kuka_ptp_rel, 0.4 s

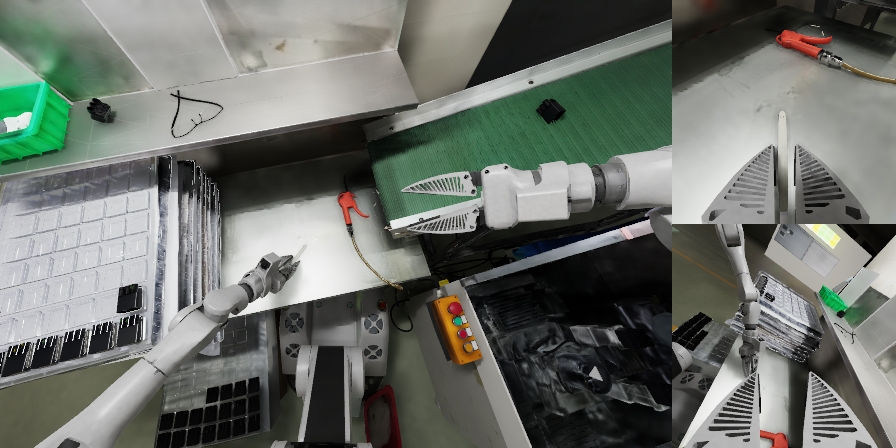R joints -40 -69 -51 -78 39 38 74, 508 -173 469, 10 87 -48, 82 20 53, 62. L joints 77 37 43 -79 -31 22 -6, 514 132 18, 53 -38 -76, -58 -82 0, 25. Camera 308 -35 890, 37 2 -93, 0 -100 -2

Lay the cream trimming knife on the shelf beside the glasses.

R: GRIP(64.1)
L: PTP_REL {A1 -0.05, A2 0.00, A3 0.00, A4 0.30, A5 0.01, A6 -0.25, A7 -0.26}
L: GRIP(5.7)
